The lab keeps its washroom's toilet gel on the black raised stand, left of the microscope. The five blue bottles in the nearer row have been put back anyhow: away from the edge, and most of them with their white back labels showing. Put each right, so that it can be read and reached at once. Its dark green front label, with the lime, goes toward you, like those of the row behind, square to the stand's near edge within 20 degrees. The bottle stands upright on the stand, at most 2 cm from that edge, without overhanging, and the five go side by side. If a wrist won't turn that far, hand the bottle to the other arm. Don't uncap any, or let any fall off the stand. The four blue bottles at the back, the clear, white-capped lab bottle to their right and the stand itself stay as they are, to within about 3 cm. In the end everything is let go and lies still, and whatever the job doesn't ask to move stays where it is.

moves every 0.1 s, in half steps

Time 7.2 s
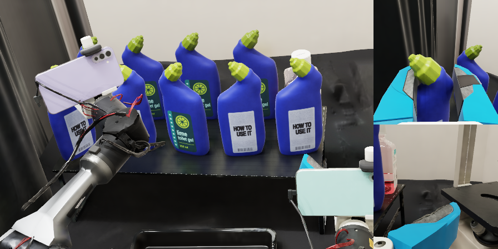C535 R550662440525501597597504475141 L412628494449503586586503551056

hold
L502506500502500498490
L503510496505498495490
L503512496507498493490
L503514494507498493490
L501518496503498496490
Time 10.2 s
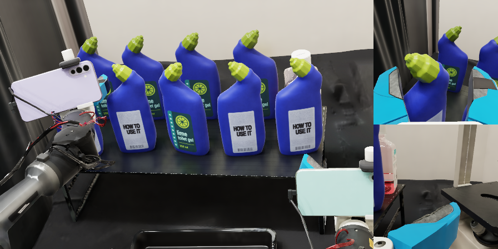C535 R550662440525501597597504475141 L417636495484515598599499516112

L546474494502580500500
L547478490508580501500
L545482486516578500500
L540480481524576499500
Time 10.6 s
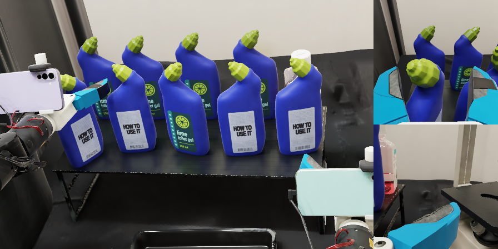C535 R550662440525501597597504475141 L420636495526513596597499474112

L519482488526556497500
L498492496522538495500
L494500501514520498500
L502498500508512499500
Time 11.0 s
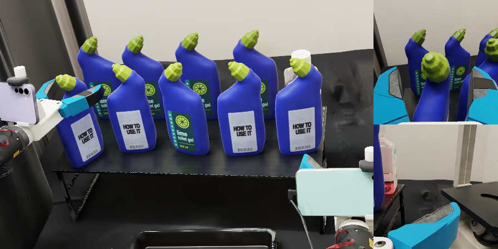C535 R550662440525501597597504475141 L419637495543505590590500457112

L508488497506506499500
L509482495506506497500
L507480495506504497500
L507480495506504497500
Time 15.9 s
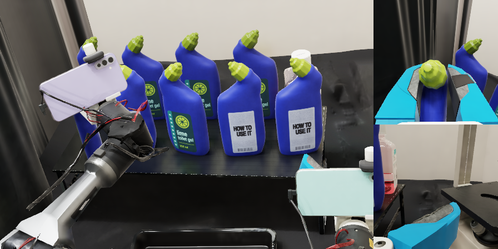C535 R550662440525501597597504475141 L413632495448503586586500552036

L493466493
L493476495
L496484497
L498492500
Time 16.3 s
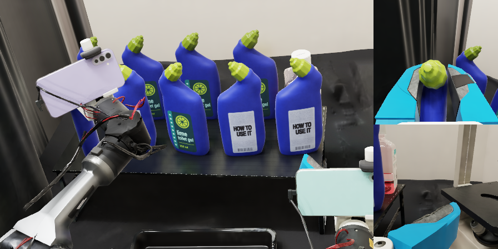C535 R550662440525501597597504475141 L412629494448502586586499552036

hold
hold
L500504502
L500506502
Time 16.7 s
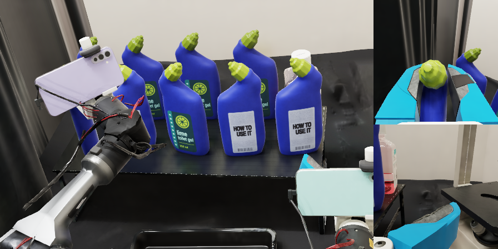C535 R550662440525501597597504475141 L412628494448501586586499552036

L500506502
L502512502496502499490
L504516499492502499490
L506518499490504499490
L506518497490504497490
L504516498494502497490
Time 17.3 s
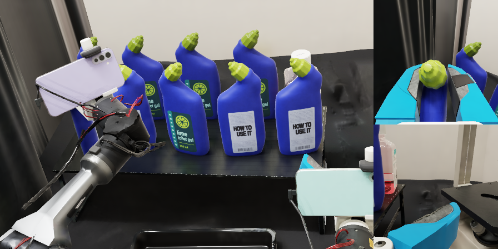C535 R550662440525501597597504475141 L413630494449505586586501551036

L504518499
L502522500
L504524499
L504528501496502501490
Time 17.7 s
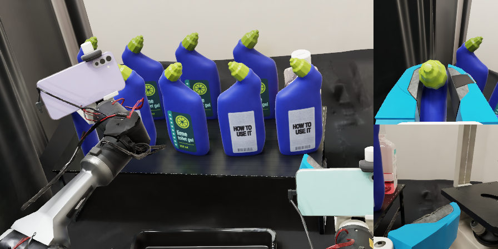C535 R550662440525501597597504475141 L413634494449507586586501551036

L504526501
L504522501
L502520502498500498490
L502520502
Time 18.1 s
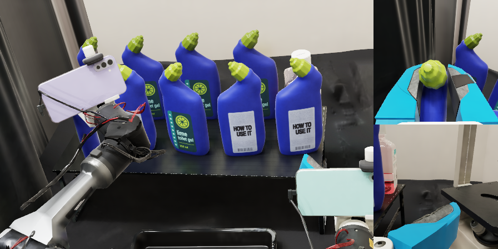C535 R550662440525501597597504475141 L413635494450507586586502550036

L502520502
L502520502496500499540
L502520502496500499540
L502522502496500499540
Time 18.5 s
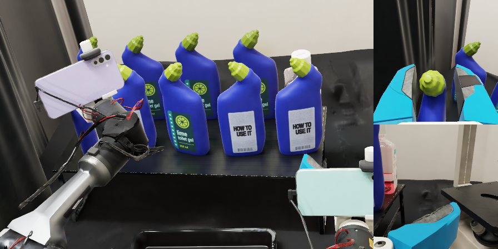C535 R550662440525501597597504475141 L413629493450504587587500550070

L502546504492498499540
L505566507488498500535
L505564507488500500520
L505554505490500499506
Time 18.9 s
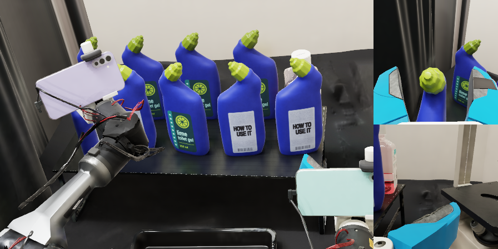C535 R550662440525501597597504475141 L413633494450506587587502550112

L502536502494498499500
L500514502
hold
L508486503499516496500
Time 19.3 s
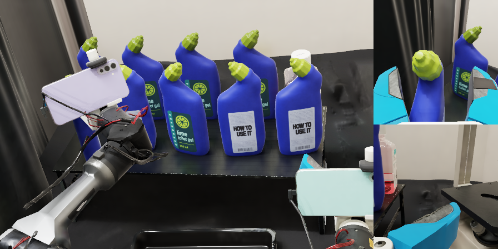C535 R550662440525501597597504475141 L414638494450509586587504549112

L515478504495532495500
L527476507493554493500
L529474508491568493500
L531476504495574495500
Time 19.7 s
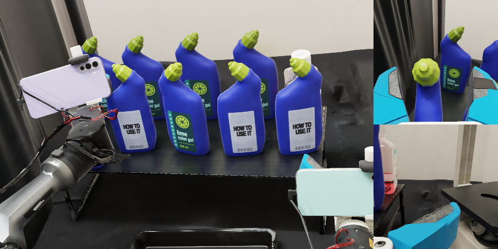C535 R550662440525501597597504475141 L417636495477515596597501523112

L536478499500576498500
L540484495506576499500
L541488491510574501500
L538490485516570500500
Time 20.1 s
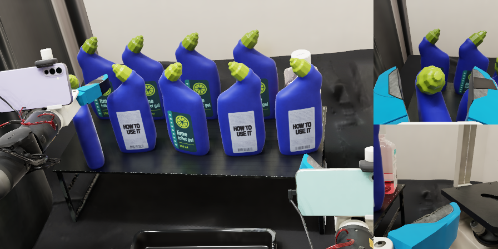C535 R550662440525501597597504475141 L420635496517514598599499483112

L534488482522568497500
L513488488522550495500
L492498497517534494500
L488510502508518497500
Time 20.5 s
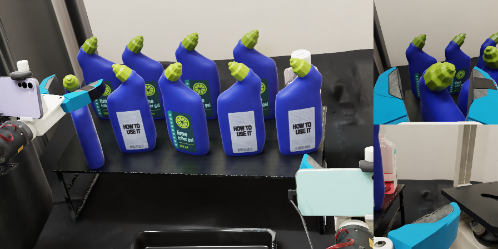C535 R550662440525501597597504475141 L419634495541505591591500459112

L498508500504510499500
L504500498
L508492497
L506492497
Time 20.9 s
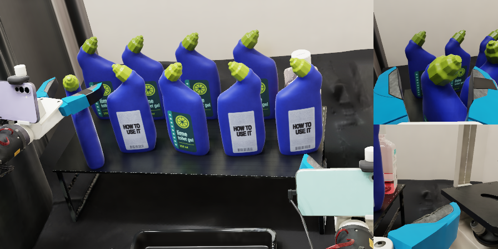C535 R550662440525501597597504475141 L419636495543504590590500457112

L506492497
L504492498
L502494500
hold
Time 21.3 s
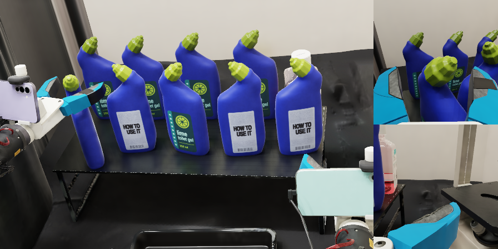C535 R550662440525501597597504475141 L420635495544504590590500456112

hold
hold
L496498501
L492500499
L492500499500500500460
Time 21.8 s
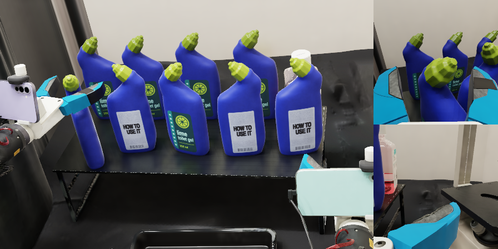C535 R550662440525501597597504475141 L420635495544503590590500456105

L494502501500498500460
L496502501500498500460
L498502500500498500460
L496502501498498498460
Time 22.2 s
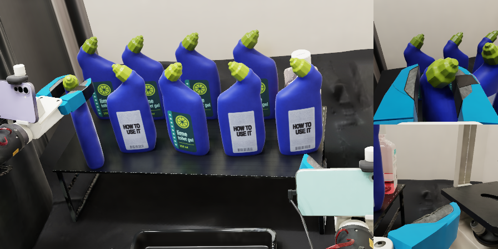C535 R550662440525501597597504475141 L420634495544503590590500456049

L494504501498498498460
L494506501500498500460
L496506501500498502460
L498506500498500502460
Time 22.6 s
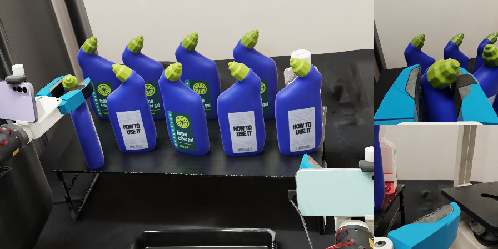C535 R550662440525501597597504475141 L419634495544502590590499456047

L499490496502500502490
L501472494504500499490
L491462495502490500490
L479454497498480500490
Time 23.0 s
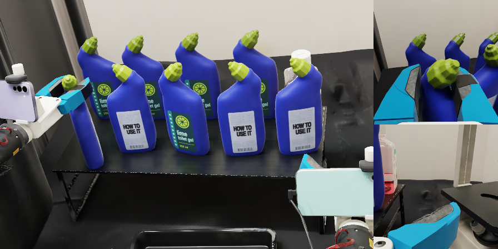C535 R550662440525501597597504475141 L418634495542504591591499458047

L459450493492460501490
L444446489490444499490
L433446482492434499490
L430444475496430497490
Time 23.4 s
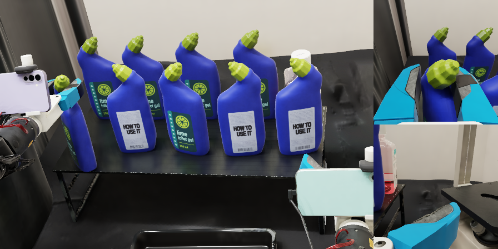C535 R550662440525501597597504475141 L411635494513515598599501487046

L432442470503430494490
L434440470509430495490
L440438469516432496490
L446440469518434498490
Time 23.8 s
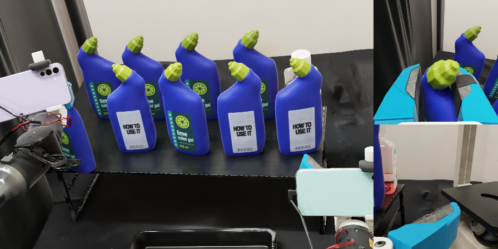C535 R550662440525501597597504475141 L403635491476516596597501524046

L453440468524438499490
L453442466527438503490
L471444476527450505490
L486446488525464505490
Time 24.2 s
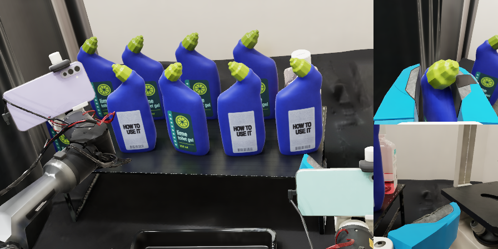C535 R550662440525501597597504475141 L400635488448509585586500552046

L493446493519480504490
L495448493516490502490
L495448493514496502490
L495448493514498500490
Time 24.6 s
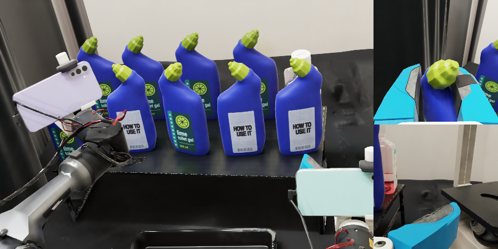C535 R550662440525501597597504475141 L400635488444507582582500557046

L495448495512498500490
L495448495512498500490
L497450494512500500490
L499454494510500501490
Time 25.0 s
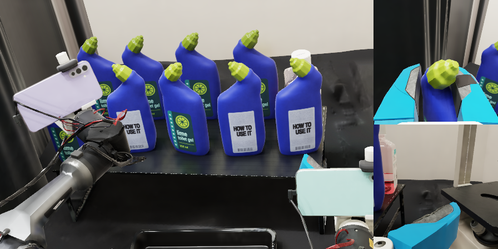C535 R550662440525501597597504475141 L399634488443506582582500557046

L499458494510500501490
L499464494508500501490
L499474494506502499490
L499484496
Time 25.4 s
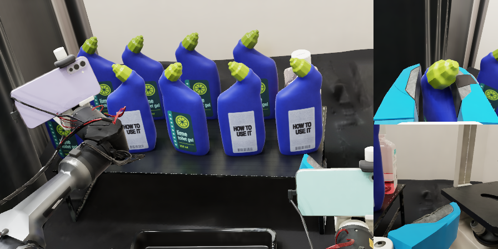C535 R550662440525501597597504475141 L399629487443502582582498558046

L502492498
L504502501
L504510503
L504510503
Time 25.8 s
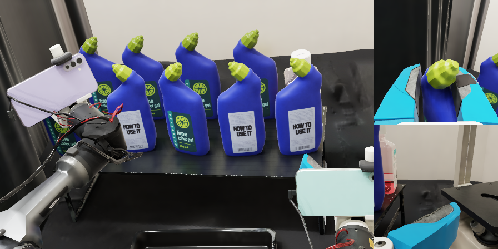C535 R550662440525501597597504475141 L399628487443502582582497557046

L504510503
L504506503
L502504502
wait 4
L502506502496500501490
L504510503492500501490
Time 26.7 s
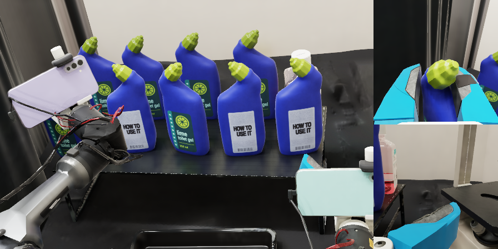C535 R550662440525501597597504475141 L399629487443503582582498557046

L504516503494500501490
L504520503
L502522504
L501524504
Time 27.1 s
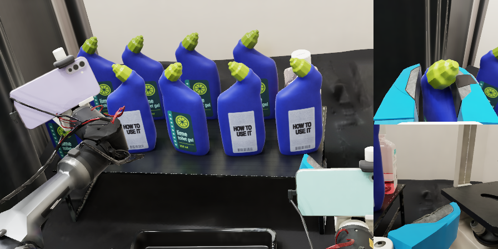C535 R550662440525501597597504475141 L399631487443505582582499557046

L501528504496498501490
L503528506
L503526506
L503524506496500501490
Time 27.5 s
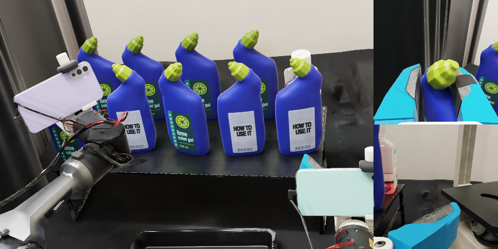C535 R550662440525501597597504475141 L400634488443506582582499557046

L501520504
L500516502
L498516502496500501540
L500516502496500501540
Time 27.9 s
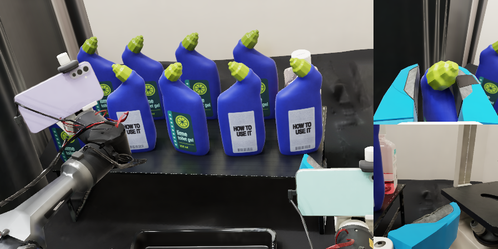C535 R550662440525501597597504475141 L400633488443504582582499557062

L498516502496500501540
L499538504494498499540
L501554508490498499532
L501552508490498499517
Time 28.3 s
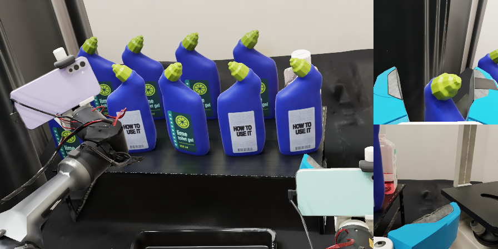C535 R550662440525501597597504475141 L400630487444502583583498556117

L501546506490498499500
L498532502494498499500
L496514499
L494502497
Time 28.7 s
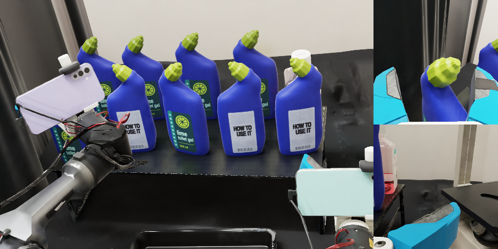C535 R550662440525501597597504475141 L400635488443506582582499557119

L512498486498510500500
L529498476496520499500
L558492462494538497500
L585480455495550495500
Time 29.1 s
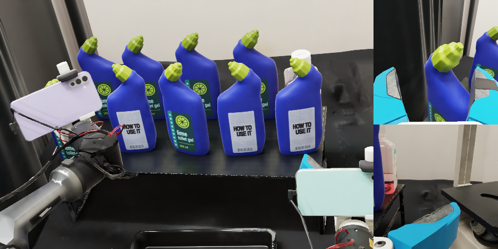C535 R550662440525501597597504475141 L403638483452511587588502548119

L606474446495564495500
L616474443497570494500
L618474446498576496500
L617476451498576496500
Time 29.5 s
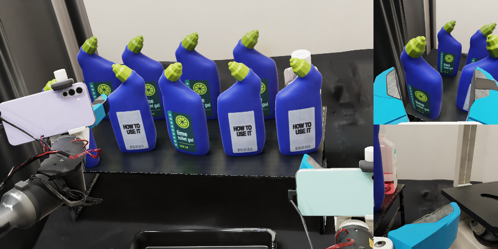C535 R550662440525501597597504475141 L421636474488516598599500512119

L604476462500576498500
L593476472500574502500
L581480490501574504500
L573482503502576504500
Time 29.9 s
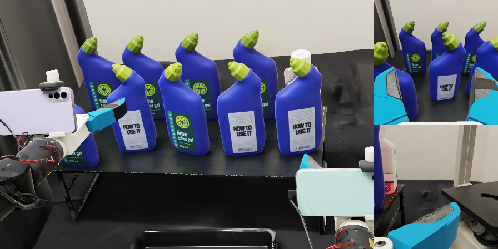C535 R550662440525501597597504475141 L433635472527517595596499472119

L557484519504578501500
L546484530506578501500
L531500534504564499500
L518516532502548500500
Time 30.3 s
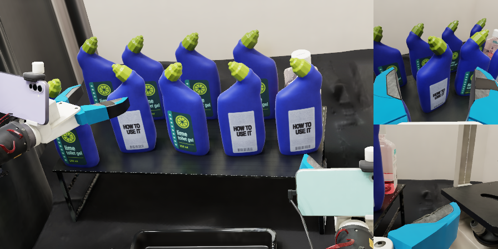C535 R550662440525501597597504475141 L436636479560517579580499440119

L514510514502530500500
L514498500502516500500
L509488495502508500500
L505484495
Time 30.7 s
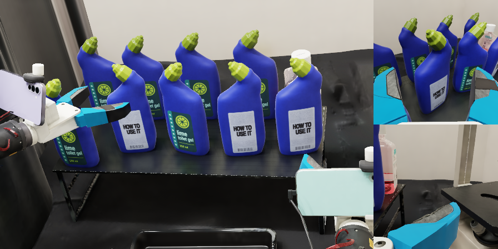C535 R550662440525501597597504475141 L437639480566518573574500433119

L506484497
L506484497
L504486498
L502490498
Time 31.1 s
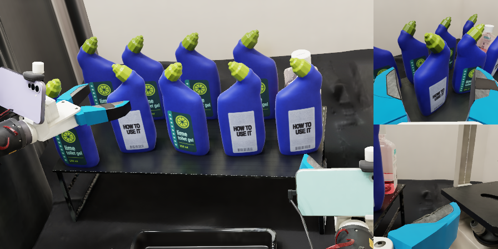C535 R550662440525501597597504475141 L438637480567517572573501432119

L500494500
hold
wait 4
L516498512502502498506
L529496524504506498506
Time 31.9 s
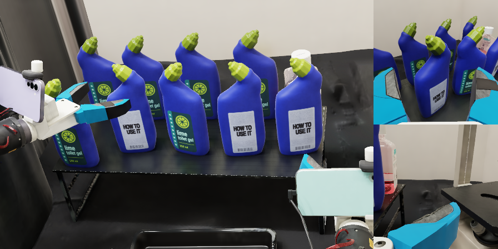C535 R550662440525501597597504475141 L438636481567516573573500432123

L550496540505510495500
L571496547507514493500
L574496543505514493500
L569496535505512493500
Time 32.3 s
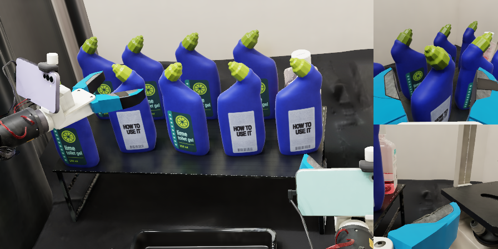C535 R550662440525501597597504475141 L446636490571511569570500428124

L551494524503508496500
L538494515504506498500
L527494509504506498500
L521496503
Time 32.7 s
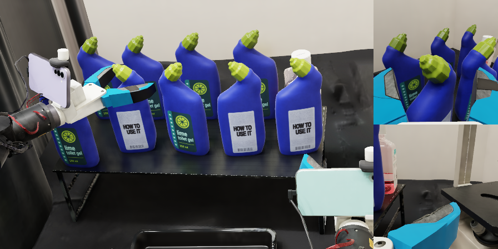C535 R550662440525501597597504475141 L451636494573508567568500426124

L516498498
L514500496
L513498494500502500460
L513498494500502500460
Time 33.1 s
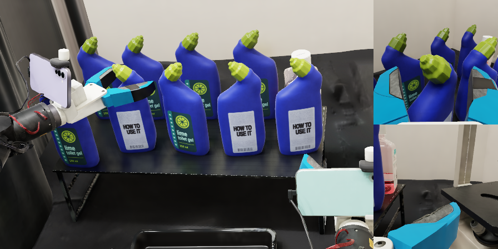C535 R550662440525501597597504475141 L451636494574508567567500426100

L513496494500502500460
L511498495500502500460
L508498497500502500460
L502498498500500502460
